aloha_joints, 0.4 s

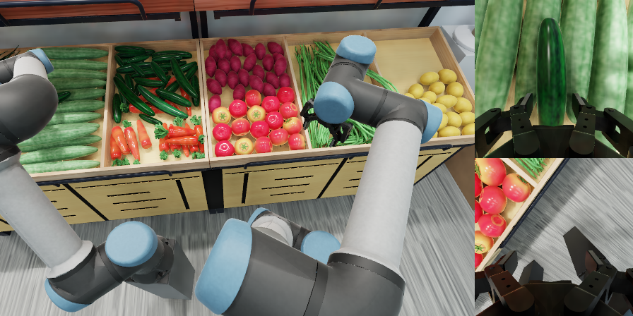R joints -204 -116 117 -89 -91 17, 323 -251 894, -4 0 -100, -66 -75 2, 85. L joints -141 -50 72 -117 -109 113, 554 767 726, 27 -20 -94, -94 -28 -21, 50. Camera -171 -18 1539, 53 1 -85, 5 -100 2
[-2.460, -0.876, 1.259, -2.044, -1.903, 1.979, 0.59, -3.567, -2.027, 2.043, -1.553, -1.586, 0.296, 1.00]

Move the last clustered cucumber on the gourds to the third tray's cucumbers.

[-2.464, -0.870, 1.257, -2.041, -1.902, 1.975, 0.19, -3.567, -2.027, 2.043, -1.553, -1.586, 0.296, 1.00]
